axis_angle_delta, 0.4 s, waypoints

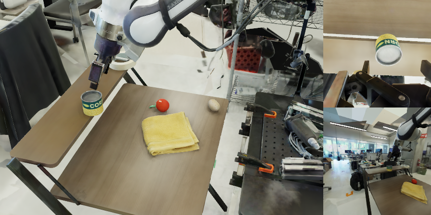R 797 108 245, 31 4 -95, -12 99 0, 89. Camera 326 907 812, 26 -76 -59, -95 -32 0

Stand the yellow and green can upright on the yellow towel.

position: 2.4 0.2 -5.4
